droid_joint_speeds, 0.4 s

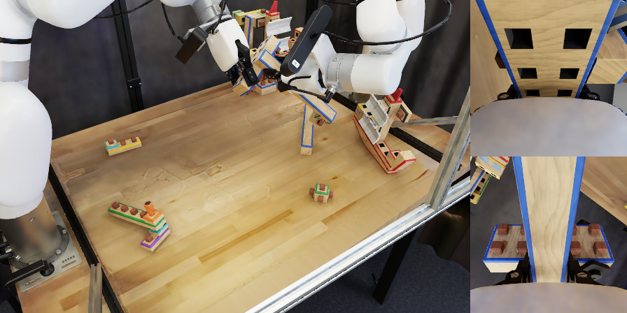R joints -7 18 50 66 -71 109 108, -24 -82 262, 94 20 -27, -31 83 -47, 31. L joints 192 -22 -173 88 -44 80 -144, 5 -24 217, -66 -7 -75, -75 9 66, 63. Camera -679 499 700, 63 -45 -64, -58 -82 0

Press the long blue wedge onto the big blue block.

[-0.02, -0.01, 0.00, -0.03, 0.00, -0.03, 0.01, 1.00, 0.00, 0.01, 0.00, 0.00, 0.00, -0.01, 0.00, 0.74]
